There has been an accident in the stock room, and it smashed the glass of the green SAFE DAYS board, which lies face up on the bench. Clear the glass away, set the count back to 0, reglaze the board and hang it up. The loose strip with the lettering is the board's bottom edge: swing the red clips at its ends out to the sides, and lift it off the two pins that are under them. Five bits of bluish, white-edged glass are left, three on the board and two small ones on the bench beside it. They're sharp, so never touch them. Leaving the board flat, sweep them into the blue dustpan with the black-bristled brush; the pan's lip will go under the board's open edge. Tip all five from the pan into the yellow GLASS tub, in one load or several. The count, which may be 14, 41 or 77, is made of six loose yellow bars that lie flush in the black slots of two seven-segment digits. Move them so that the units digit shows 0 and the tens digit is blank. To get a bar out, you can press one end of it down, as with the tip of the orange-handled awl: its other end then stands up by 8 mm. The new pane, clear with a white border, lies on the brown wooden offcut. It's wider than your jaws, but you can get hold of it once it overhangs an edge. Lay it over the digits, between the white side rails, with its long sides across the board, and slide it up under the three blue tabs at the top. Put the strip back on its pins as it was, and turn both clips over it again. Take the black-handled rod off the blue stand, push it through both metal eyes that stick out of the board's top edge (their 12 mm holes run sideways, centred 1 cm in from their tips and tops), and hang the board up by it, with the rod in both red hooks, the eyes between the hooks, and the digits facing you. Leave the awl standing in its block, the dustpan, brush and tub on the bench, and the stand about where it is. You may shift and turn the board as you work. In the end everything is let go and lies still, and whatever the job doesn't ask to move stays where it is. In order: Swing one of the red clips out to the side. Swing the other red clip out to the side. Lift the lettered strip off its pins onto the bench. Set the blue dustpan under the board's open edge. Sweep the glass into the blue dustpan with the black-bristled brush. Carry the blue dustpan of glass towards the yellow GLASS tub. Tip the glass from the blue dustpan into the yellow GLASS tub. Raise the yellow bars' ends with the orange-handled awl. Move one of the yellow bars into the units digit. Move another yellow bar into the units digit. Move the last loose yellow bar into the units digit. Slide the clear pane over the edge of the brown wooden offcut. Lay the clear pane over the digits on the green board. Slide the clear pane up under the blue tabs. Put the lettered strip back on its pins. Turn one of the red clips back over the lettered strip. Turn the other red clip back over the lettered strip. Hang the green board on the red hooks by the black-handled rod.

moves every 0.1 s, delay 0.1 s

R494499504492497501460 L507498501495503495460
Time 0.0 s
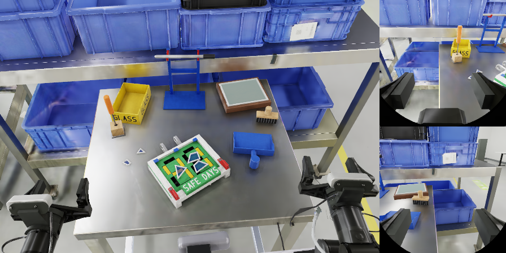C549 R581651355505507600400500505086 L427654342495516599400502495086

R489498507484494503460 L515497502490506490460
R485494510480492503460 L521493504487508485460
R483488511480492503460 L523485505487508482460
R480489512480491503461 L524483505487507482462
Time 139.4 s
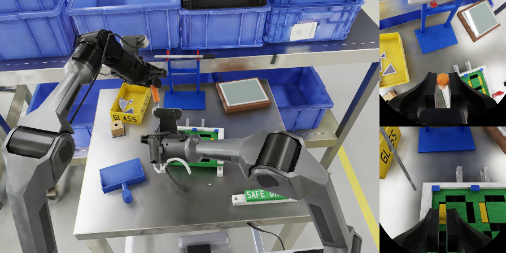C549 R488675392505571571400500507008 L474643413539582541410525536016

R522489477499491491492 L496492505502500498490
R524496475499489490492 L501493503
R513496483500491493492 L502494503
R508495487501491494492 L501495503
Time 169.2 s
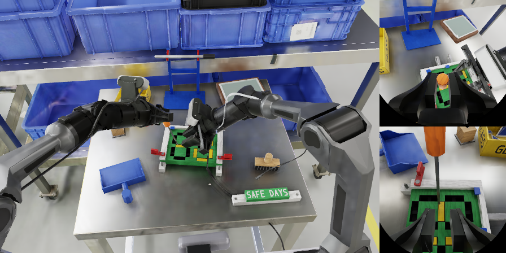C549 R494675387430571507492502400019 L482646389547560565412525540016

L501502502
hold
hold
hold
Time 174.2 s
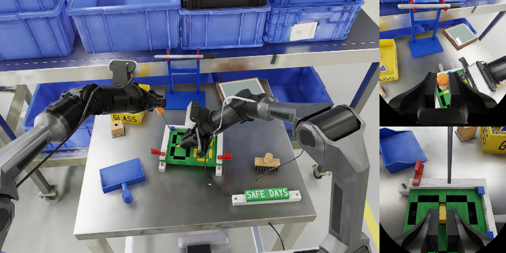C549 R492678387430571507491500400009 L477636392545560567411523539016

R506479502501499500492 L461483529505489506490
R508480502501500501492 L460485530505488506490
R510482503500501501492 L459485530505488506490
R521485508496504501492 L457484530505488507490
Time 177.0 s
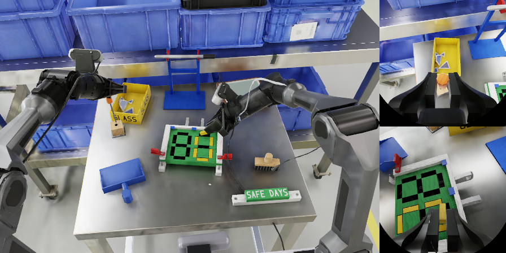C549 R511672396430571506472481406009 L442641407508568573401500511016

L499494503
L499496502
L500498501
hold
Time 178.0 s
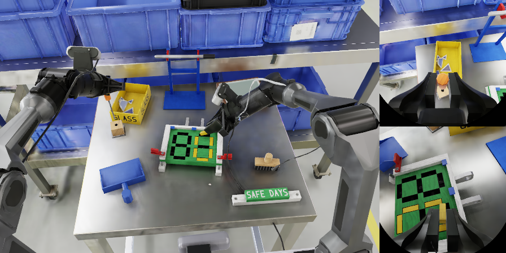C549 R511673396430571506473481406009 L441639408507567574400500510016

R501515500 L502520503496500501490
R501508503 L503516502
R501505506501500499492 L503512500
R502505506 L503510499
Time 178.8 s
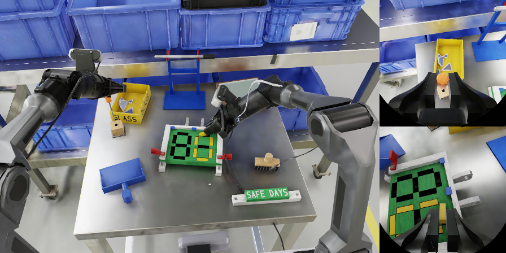C549 R510675398429570505476483404009 L441643410506568573400500509016

R499505499517486497492 L502511499
R499505499513489497492 L501511500
R498504500508493498492 L500510500
R498502500504498499492 L498507501500499499490
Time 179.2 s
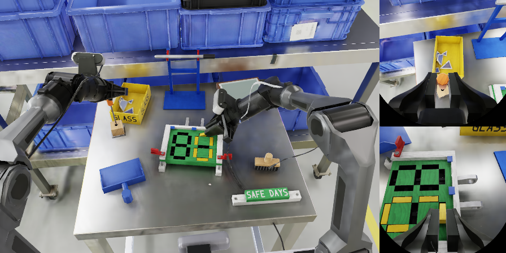C549 R510676397429571506490499400009 L441645409507569572400499510016

R498502499 L496506501
R498502499 L497506501
R498502500 L498507500
L498507499
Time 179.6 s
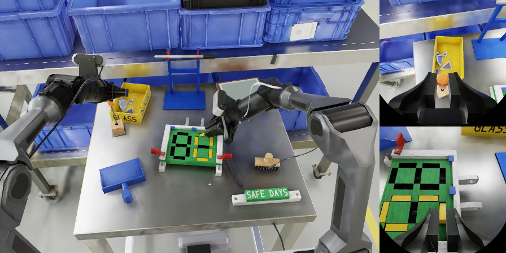C549 R510677397430571506492501400009 L441646410507568573400499510016

L497507499
L497507499
L497507499
L497507498
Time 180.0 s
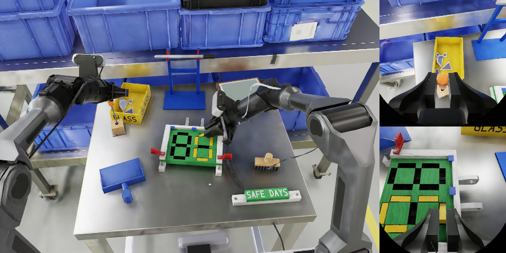C549 R510677397430571507491501400009 L441646410507568573400500510016

L498505499
hold
hold
hold
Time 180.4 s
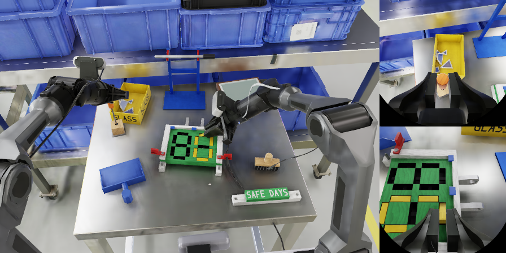C549 R510677397430571507491501400009 L441648410507569572400500509016

R500499500500500500514
R500499500500500500512
R500499500500500500508
hold
hold
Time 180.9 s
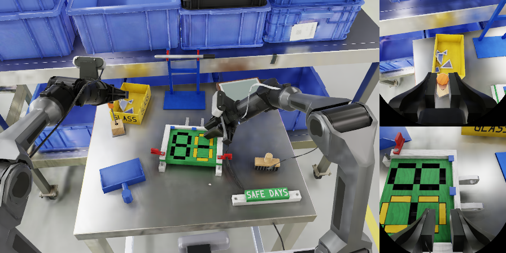C549 R510677397430571507491501400019 L441648410507569572400500509016

hold
R500494500 L500504500500501501490
R501488501500499500500 L501508501
R501485501 L501512502
R501484501 L501515503
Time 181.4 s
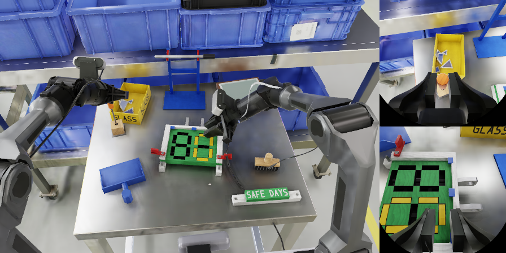C549 R510675398430571507491501400019 L441649410506569572400500509016

R501481500500500500480 L501511503
R501479500500500500480 L501506502
R502477501500500500494 L501502502
R501477501
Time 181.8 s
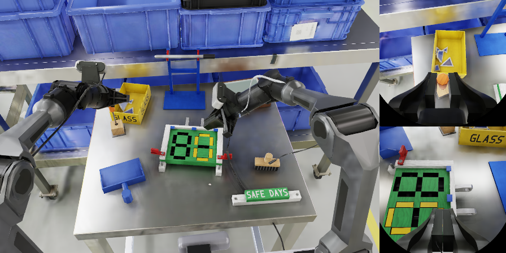C549 R510668398429570508491502400000 L441652410506570571400500509016

R511491512503502495500
R520504523507503491500
R527514532509504488500
R522513528507504491500
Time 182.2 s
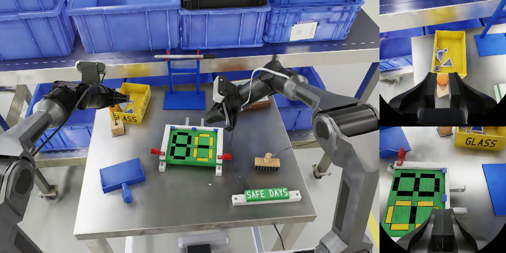C549 R512666401433573510492506401000 L441652410506570572400500509016

R524513530508504489500
R527512535511504487500
R527509535512505487500
R531507538513505486500
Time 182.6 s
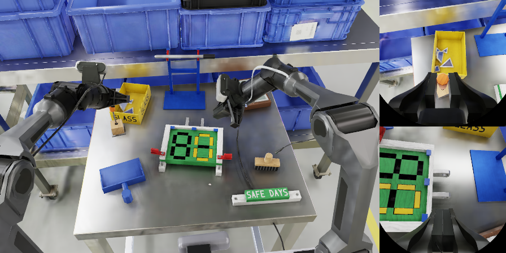C549 R518669408442579518492517402000 L441652411507569572400499510016

R533505541514504485500
R531503539514504487500
R532499541515504486500
R533496544516504485500
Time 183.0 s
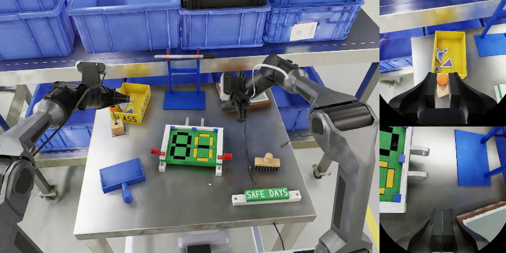C549 R525671418452583528495529405000 L441652411507569572400499510016

R531494542516504487500
R532490543517503486500
R533486545519503485500
R530485542518503487500
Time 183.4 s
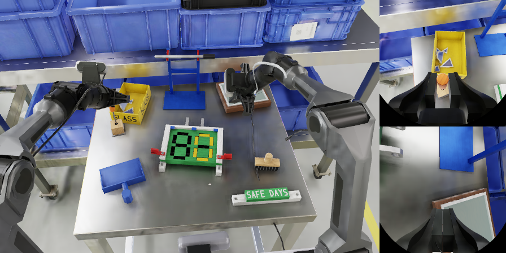C549 R532670427463585539499541409000 L441652411507569572400499510016

R530480543519502486500
R531476546521502485500
R529475542520502487500
R529470543521502486500
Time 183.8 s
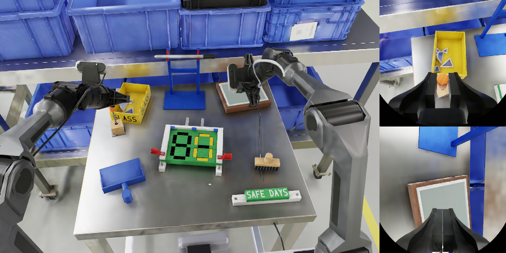C549 R539667437473583550506553415000 L441652411507569572400499510016

R529465544523501485500
R525466540522500487500
R518472540522500488500
R511478541523500488500
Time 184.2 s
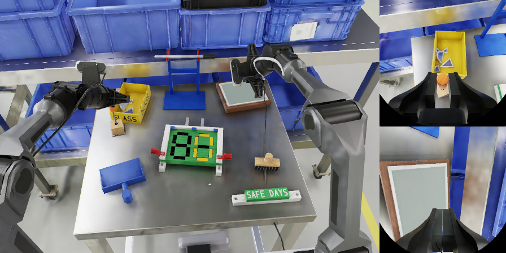C549 R544663446482577561513564424000 L441652411507569572400499510016

R506478548521501491500
R501476552519500494500
R499473541516500497500
R497476534513500499500
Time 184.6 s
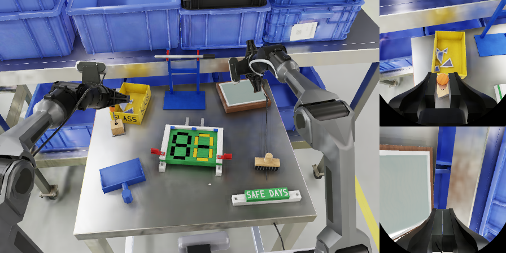C549 R545665457487572568516570430000 L441652411507569572400499510016

R495479531511500500500
R497478526511500500500
R498483518510500500500
R499485513509500499500
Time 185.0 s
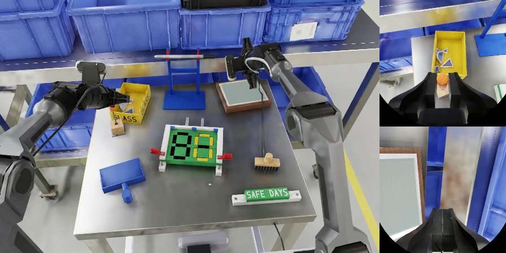C549 R543667463486571569515570430000 L441652411507569572400499510016

R499484512509500499500
R501481512510500499500
R501480512510500499500
R501481512510500499500
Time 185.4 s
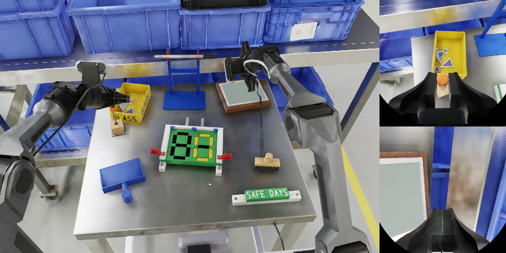C549 R542670462485573567514568428000 L441652411507569572400499510016

R501481512510500499500
R501483512510500499500
R501483512510500499500
R501481513510500499500
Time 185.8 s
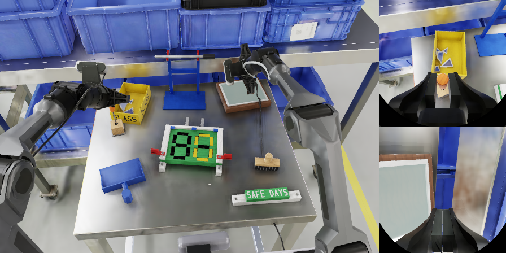C549 R542673461485574565514567427000 L441652411507569572400499510016

R502478514511500499500
R502475514512500499500
R502474514512500498500
R502473515512500498500
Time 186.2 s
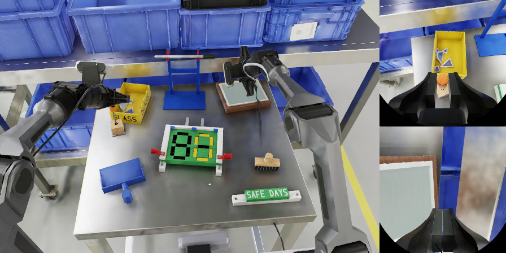C549 R542675461484575564513566426000 L441652411507569572400499510016

R503471515512500498500
R503473513511500498500
R502478510509500499500
R501483507506500500500
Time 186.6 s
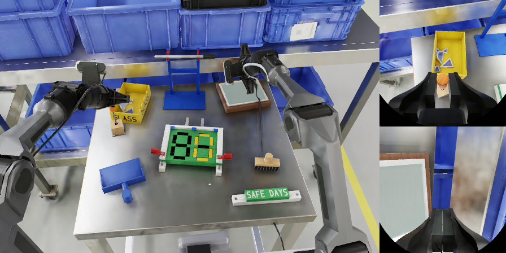C549 R542672463485571568514570430000 L441652411507569572400499510016

R500489504504500500500
R500494502
R500497501
hold
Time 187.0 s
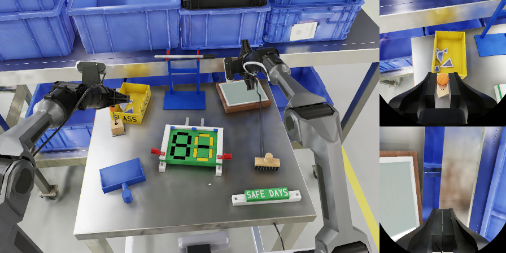C549 R542669465485568572514573433000 L441652411507569572400499510016

hold
hold
L500500499500500500540
L500500500500500500540
L500500500500500500531
